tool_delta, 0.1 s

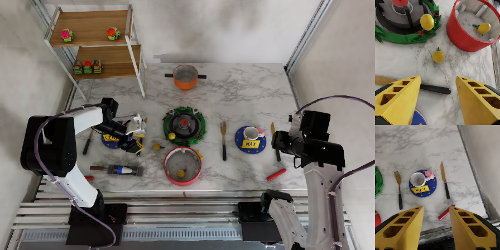R 345 655 317, 12 84 53, 98 0 -22, 41. L -181 790 378, 69 72 -6, 10 -18 -98, 57. Camera 850, 1 86 50, 100 -1 0

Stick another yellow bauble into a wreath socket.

R500500500500500500501 L508498516502508516501
